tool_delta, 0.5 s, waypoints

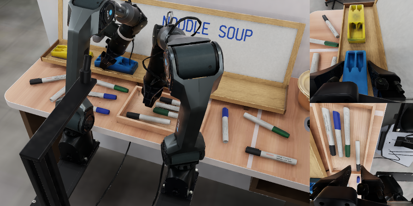R -11 671 735, -17 98 4, -26 -1 -96, 27. L -170 720 998, -50 85 16, 33 2 94, 61. Camera 765, 0 68 73, 100 0 0

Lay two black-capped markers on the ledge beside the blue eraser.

R501500501500500500499 L529482460499486487501
